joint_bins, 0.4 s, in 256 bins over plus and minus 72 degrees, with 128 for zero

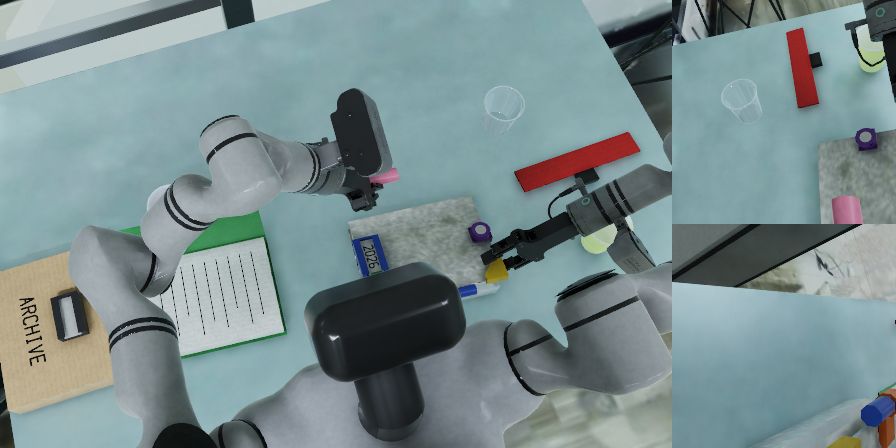R joints 7 76 -97 -47 -67 -102 -23, 188 -280 90, -2 83 -56, 24 54 80, 46. L joints -80 -102 91 96 112 101 -165, 307 -97 287, 14 -53 -83, -98 6 -21, 18. Camera -68 83 1194, 34 -12 -93, -32 -95 0

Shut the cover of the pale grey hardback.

120 129 131 126 127 133 111 183 128 128 128 128 128 128 128 0
